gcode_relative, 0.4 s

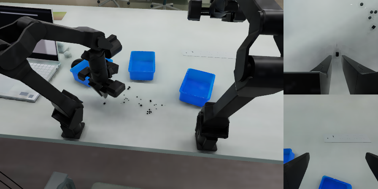R 351 -232 281, 76 -2 -65, -1 -100 1, 86. L 148 153 45, 0 0 -100, -47 -88 0, 15. Camera -341 -42 557, 70 6 -71, 10 -100 1

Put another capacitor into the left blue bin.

T1 G91 G1 X0.0 Y0.0 Z0.0 A0.0 B0.0 C0.0 S85.8
T2 G91 G1 X-3.3 Y0.7 Z-1.5 A0.1 B-0.3 C0.3 S15.5
